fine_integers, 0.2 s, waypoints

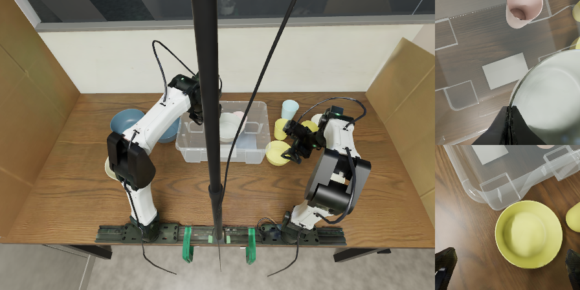R 296 -267 159, 31 50 -81, 87 -49 3, 93. L 354 25 244, 31 -26 -92, -32 -94 15, 4. Camera -190 -15 882, 56 3 -83, 2 -100 -2
29635,-26676,15860,-23562,-13972,-7917,9254,35386,2490,24437,28513,-4295,5185,361

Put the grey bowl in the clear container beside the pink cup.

27523,-27276,13276,-20813,-17036,-9088,9316,38875,-526,22558,27420,-6662,4794,0
